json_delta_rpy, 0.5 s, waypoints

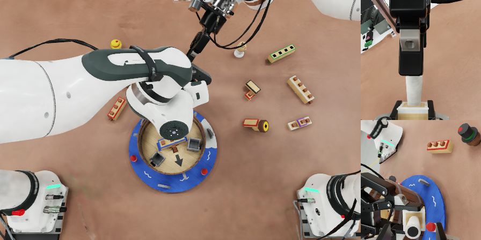R 456 -23 205, -64 54 -55, 68 7 -73, 55. L 423 2 178, 83 -5 -56, -34 -84 -42, 32. Camera 0 1 849, 32 1 -95, 1 -100 0

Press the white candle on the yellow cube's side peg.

{"right": {"position": {"x": -15.4, "y": 11.3, "z": -14.5}, "rotation": {"roll": 0.0, "pitch": 0.0, "yaw": 1.0}, "grip": 0.63}, "left": {"position": {"x": -0.8, "y": 1.8, "z": 1.4}, "rotation": {"roll": -0.1, "pitch": 0.3, "yaw": -0.1}, "grip": 0.00}}
